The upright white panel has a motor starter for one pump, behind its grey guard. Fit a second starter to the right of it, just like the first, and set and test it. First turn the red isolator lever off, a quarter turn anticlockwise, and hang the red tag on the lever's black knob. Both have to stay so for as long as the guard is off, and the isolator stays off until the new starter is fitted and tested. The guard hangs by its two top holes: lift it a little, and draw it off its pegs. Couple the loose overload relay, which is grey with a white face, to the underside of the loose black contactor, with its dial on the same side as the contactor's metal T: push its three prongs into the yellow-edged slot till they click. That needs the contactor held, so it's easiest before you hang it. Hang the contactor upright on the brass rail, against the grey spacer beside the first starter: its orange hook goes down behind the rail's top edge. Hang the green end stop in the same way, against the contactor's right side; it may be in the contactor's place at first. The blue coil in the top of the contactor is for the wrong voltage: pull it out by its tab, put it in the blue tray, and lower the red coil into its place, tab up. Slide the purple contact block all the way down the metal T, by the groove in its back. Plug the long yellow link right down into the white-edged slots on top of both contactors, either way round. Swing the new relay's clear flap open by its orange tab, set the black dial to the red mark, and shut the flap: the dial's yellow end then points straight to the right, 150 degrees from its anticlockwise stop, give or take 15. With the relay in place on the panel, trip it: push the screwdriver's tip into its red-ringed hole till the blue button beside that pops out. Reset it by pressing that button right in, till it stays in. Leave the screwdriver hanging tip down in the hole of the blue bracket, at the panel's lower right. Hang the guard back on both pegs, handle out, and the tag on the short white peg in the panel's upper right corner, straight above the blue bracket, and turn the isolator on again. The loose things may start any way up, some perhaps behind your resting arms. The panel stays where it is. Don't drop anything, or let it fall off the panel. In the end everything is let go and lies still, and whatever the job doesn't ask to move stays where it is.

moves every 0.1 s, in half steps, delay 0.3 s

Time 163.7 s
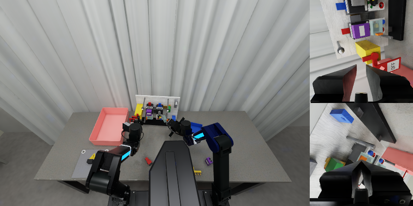C546 R528710400453536580436549440000 L470682384503535594483592466018

R502502524 L460486478489500505500
R493502511 L460490476488502503500
R485502505 L449486473488502503500
R486504503 L456484479492500503500
R479504492 L472492483494502503500
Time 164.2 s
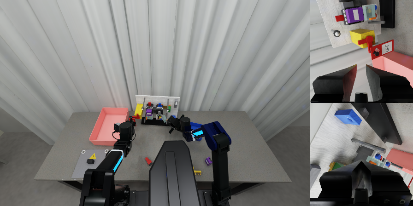C546 R529710406454537581436549441000 L457679377502545589480588456018

R474502483 L477494486494502501500
R464502478 L483490492
R462498480 L494492497
R457492488 L500494500
R455492491 L500494502
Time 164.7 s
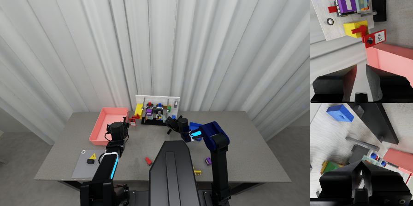C546 R523712403454538580436549440000 L450678373500550587479585451018

R454492499 L500494502
R453496503502500504500 L500494502
R457498508 L500494502
R459500512 L498494502
R460498518 L500496502
